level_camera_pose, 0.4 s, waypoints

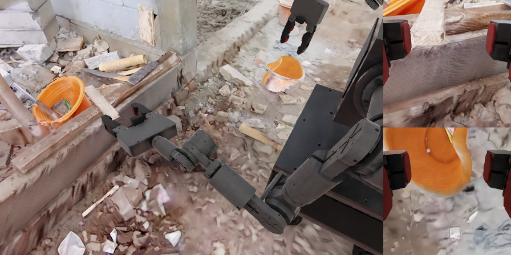R 614 767 1479, -8 99 10, -60 -13 79, 106. L -268 721 798, -57 30 76, 81 5 59, 106. Camera 1058, 1 70 71, 100 -2 0
R654692620492599510440487579106 L433680450443530576581505559106

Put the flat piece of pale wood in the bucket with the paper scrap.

L423677452442537572579504561106
